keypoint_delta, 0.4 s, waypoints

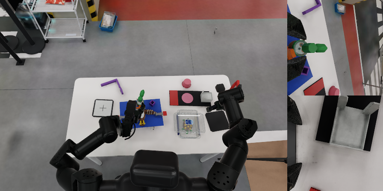R 510 1278 533, -3 99 14, 98 0 17, 80. L -26 1084 502, 23 52 82, 96 0 -28, 39. Camera 1280, 0 89 45, 100 -1 0

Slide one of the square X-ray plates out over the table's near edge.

R500507499495500499504500500 L500500500495500501504500499
